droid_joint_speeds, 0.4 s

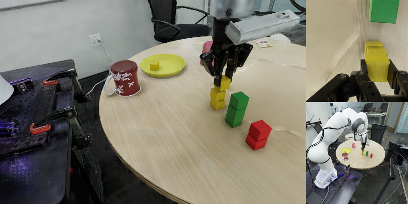R joints -46 45 34 -111 -42 146 -78, 600 -126 93, 3 1 -100, -100 -2 -3, 30. Camera 306 -496 375, 20 77 -61, 95 -31 -9

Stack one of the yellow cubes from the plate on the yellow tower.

[0.00, 0.01, 0.00, 0.01, 0.00, -0.01, 0.00, 1.00]
